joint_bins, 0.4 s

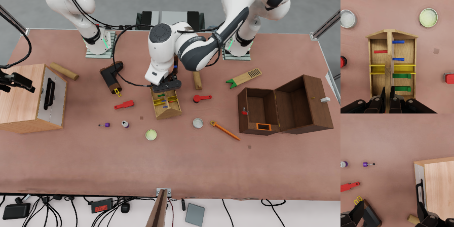R joints -5 4 5 -93 -3 95 -1, 577 -540 424, -2 -4 -100, 2 -100 4, 88. L joints -28 33 -27 -84 15 112 -72, 453 -5 236, -1 0 -100, 25 -97 0, 9. Camera 836 32 936, -32 -1 -95, -2 100 0

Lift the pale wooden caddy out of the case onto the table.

128 128 128 128 128 128 128 255 128 128 128 129 128 128 128 0
